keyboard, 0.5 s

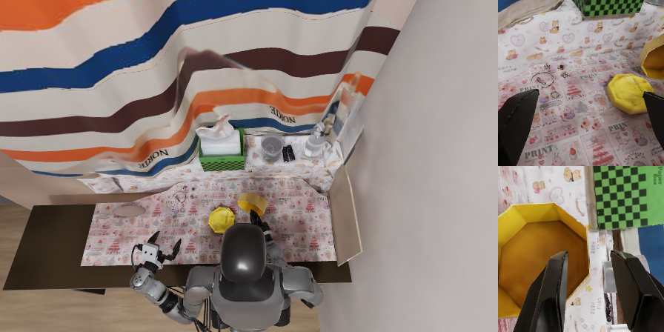R 7 1069 366, -45 1 89, 9 -99 6, 30. L -294 1006 254, 34 24 91, 94 -5 -34, 82. Camera 1186, 0 88 48, 100 1 0

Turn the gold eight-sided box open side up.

R> a9 f2 w1 i2 q2 l4 x1
